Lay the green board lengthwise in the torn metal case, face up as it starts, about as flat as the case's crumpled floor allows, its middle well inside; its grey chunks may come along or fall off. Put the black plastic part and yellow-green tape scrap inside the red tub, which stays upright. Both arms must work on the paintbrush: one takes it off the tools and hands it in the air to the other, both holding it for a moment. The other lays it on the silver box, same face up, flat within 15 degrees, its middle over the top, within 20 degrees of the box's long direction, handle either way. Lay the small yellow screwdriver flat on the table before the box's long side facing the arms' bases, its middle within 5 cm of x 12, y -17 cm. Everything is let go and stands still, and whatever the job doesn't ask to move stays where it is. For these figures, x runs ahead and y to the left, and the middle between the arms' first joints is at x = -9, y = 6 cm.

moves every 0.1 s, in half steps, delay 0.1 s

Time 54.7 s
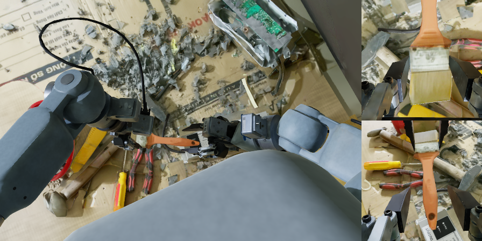C575 R499765309422562507508499600047e621676254 L475770314530595496489499401046e406679241

R488538503
R497534503
R500520500500500500463
R498508499500500500463
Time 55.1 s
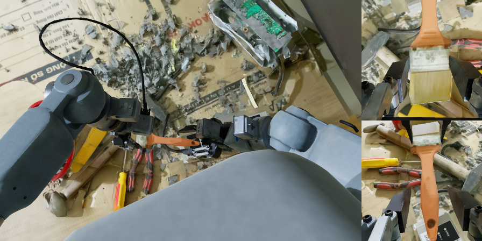C575 R497771310421561506507499600041e617680255 L475770314530595496489499401046e406679241

R497502501500500500474
R498502499500502500489
R498502499500502500489
R500502500500500500489
